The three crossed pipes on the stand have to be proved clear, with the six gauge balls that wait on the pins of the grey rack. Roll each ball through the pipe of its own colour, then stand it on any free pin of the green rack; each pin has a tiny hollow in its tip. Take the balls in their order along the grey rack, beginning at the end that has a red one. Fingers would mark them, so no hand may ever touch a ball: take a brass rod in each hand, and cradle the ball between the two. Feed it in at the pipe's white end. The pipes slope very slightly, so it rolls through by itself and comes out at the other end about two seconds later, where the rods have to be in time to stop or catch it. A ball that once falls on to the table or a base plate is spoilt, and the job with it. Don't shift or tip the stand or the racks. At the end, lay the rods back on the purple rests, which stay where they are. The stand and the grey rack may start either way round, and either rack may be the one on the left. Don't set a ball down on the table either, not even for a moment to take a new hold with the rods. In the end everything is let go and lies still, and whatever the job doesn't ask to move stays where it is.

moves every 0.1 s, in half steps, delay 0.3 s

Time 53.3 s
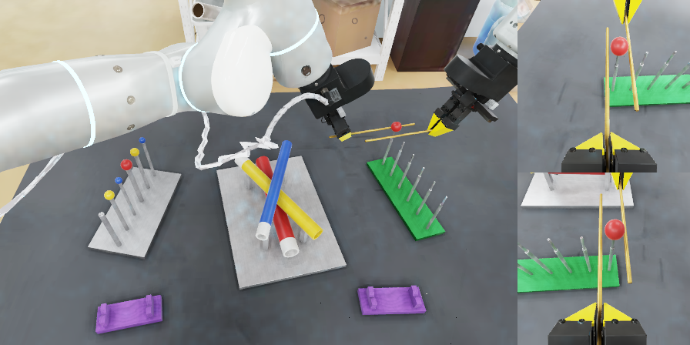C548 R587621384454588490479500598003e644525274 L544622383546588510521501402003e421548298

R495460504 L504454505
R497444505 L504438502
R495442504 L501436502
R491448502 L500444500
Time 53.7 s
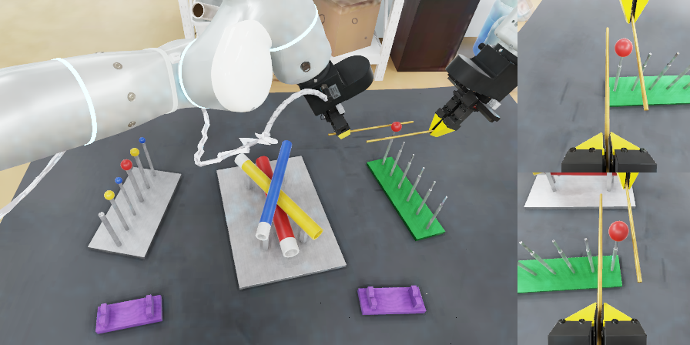C548 R587620383454588489479501598003e644524273 L543621383545589509521500402003e422547297

R482468496 L486468496
R473484491501498502498 L475488491
R449496484501494502498 L452498481500496500497
R430502479501492502498 L432500475500492500497
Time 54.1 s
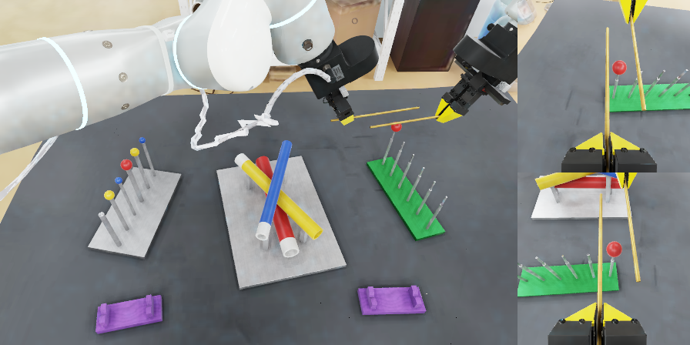C548 R587611383454588490479500598003e644522271 L543612383546588510521500402003e421543296

R434502481501492502498 L437500475
R430502479500492500498 L436500477501496502497
R427502481500494500498 L432500472503494500497
R424500481503492500498 L431498470
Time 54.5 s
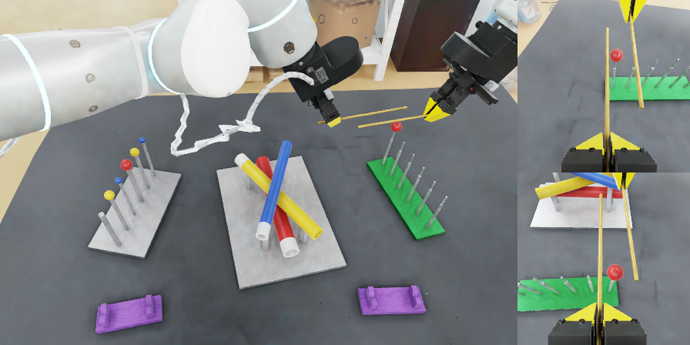C548 R579610381454588490477499597003e643520271 L535611380546588512524501403003e412539294

R421500478503490500498 L427500471501494502497
R421502478501490502498 L427500471501494502497
R424502481501492502498 L431500470501494502497
R423502479501492502498 L429498472501494502497
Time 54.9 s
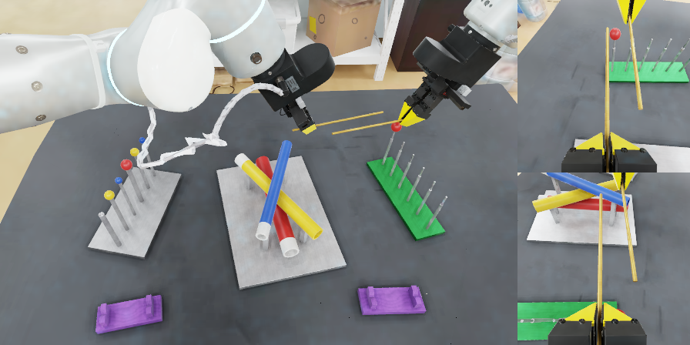C548 R567610379454588490474497596003e640519272 L523611375545588515527503404003e401534289

R420502479503492500498 L427498468501494502497
R423502479502492499498 L429498472501494502497
R421502478500490500498 L427500471501494502497
R420500479501492502498 L427500471501494502497
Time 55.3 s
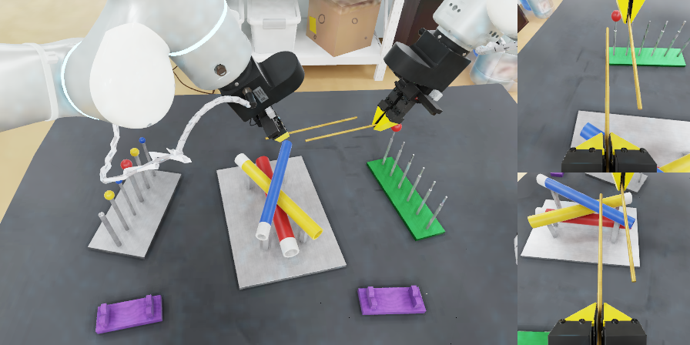C548 R554610376453588489470496595003e636519274 L510611370544588518531504405003e390529283

R424500481501492502498 L429500472501494502497
R423500476501492502498 L429500472501494502497
R420502479501492502498 L428500470501492502497
R424502478503492500498 L432500472501492502497
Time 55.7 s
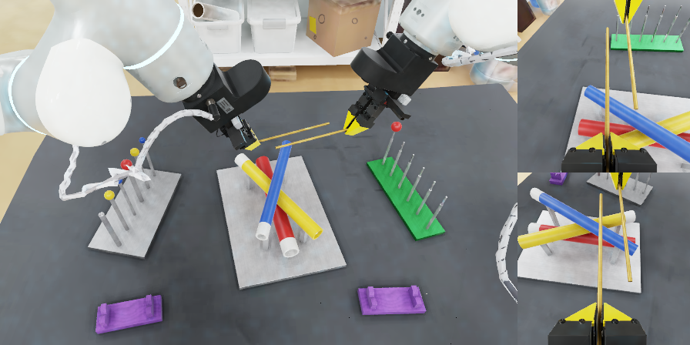C548 R541610373454588488466494594003e631518277 L497611365543588521534506406003e381525275

R426500480503492500498 L432500472501494502497
R427498481501492502498 L432498472503494500497
R424500481501492502498 L429498472503494500497
R424500481501492502498 L429500472501494502497
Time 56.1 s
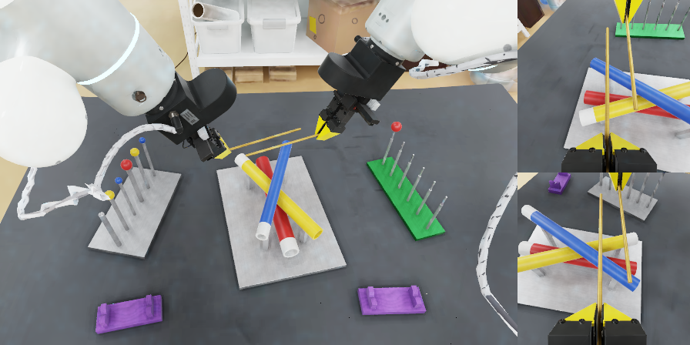C548 R527610370453588488463493592003e625518279 L485611360541588524538507408003e373521267

R423500479501492502498 L431500473501494502497
R423498479503492500498 L431500473501494502497
R423498479503492500498 L429500472500492500497
R423498479501492502498 L431500473500492500497
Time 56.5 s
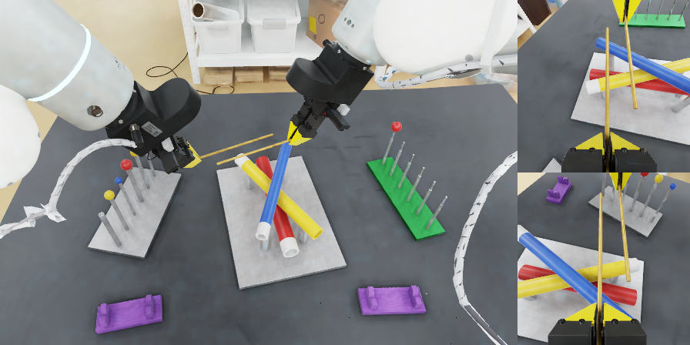C548 R515610367453587487459491591003e619518282 L472610355540588527541509409003e366518258

R423498479501494502498 L431500473501492502497
R424498481501494502498 L431498473501492502497
R423500476503492500498 L429498472501494502497
R423500479503492500498 L429498472500492500497
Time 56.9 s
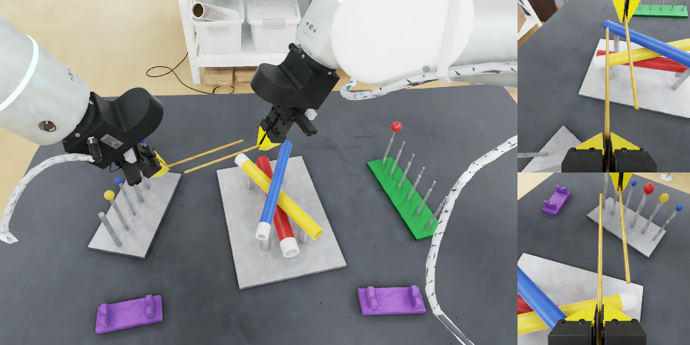C548 R501610364453587486455490589003e612519284 L460611351538588530545510411003e361515248

R421500478501492502498 L431500473500492500497
R423498479501492502498 L431500473501492502497
R424498481501494502498 L431500473501492502497
R423498479501494502498 L432498472503492500497
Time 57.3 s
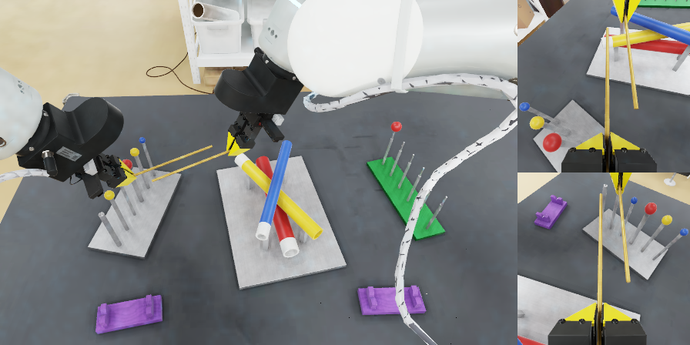C548 R488610361453587486452488587003e603520286 L447610346536588532548512413003e357512237

R421500478503492500498 L432500472502492499497
R427500478503492500498 L437502471500492500497
R449500484 L455502482498494501497
R460504488 L466504486500496500497
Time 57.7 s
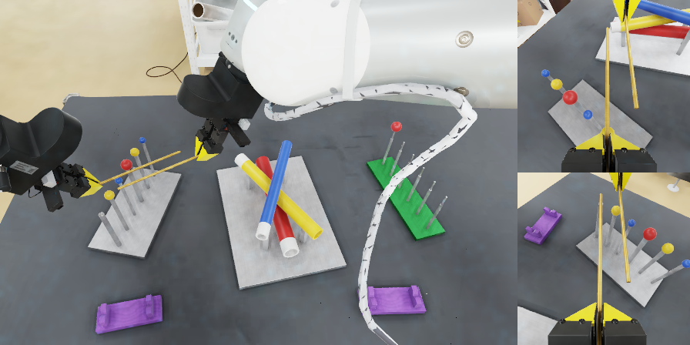C548 R475610358453587485448487585003e595521287 L434610341534587535551514415003e355510227

R464508493501498502498 L470506488
R464510490 L468510485500496500497
R469510489501496502498 L473508488
R474506490 L480506490500496500497
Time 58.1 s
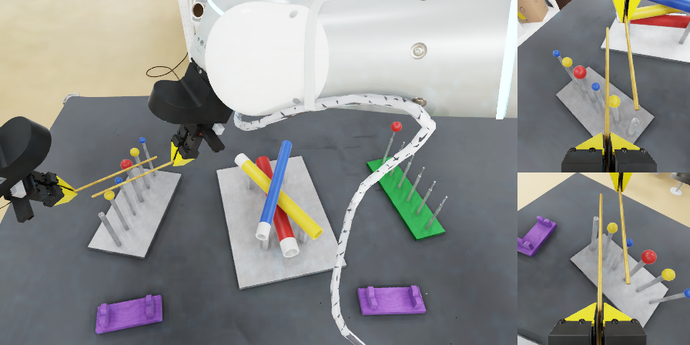C548 R466610355453587485446486583003e589523288 L426611338533587536553515417003e355508220

R478504492 L484504492
R482504494 L489504493
R485506494 L491504495
R486506496500498500498 L491504495
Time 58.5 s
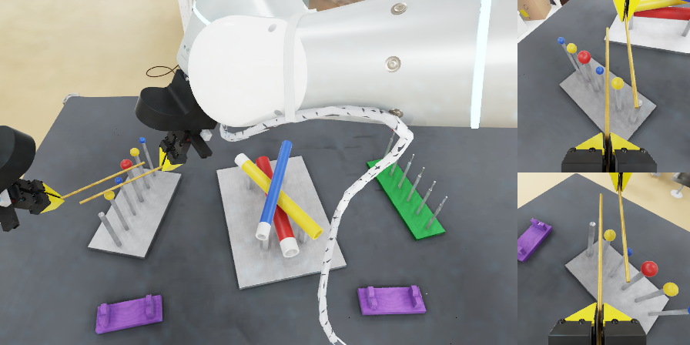C548 R461612354453587484445485582003e585524289 L421612336532587537554515418003e355508217

R486506496 L489506496
R485506494 L489506496500496500497
R489504493 L493502495
R492502493 L498500497
